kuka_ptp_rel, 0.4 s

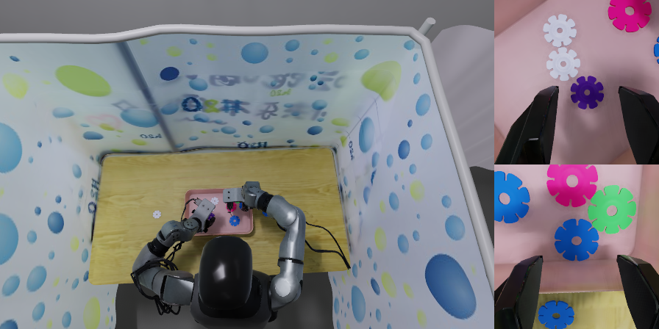R joints -105 -27 102 21 55 41 43, 300 -23 55, -1 14 -99, 100 2 0, 50. L joints -26 51 -15 -32 -81 73 31, 244 110 53, 47 -31 -83, -55 -84 0, 40. Camera 44 -23 1134, 36 0 -93, 4 -100 2

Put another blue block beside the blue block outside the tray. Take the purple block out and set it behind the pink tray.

R: PTP_REL {A1 3.25, A2 5.87, A3 0.89, A4 7.66, A5 -0.62, A6 1.06, A7 -0.58}
R: GRIP(49.8)
L: PTP_REL {A1 3.40, A2 -0.28, A3 -4.75, A4 1.65, A5 10.84, A6 -6.18, A7 -6.83}
L: GRIP(39.9)
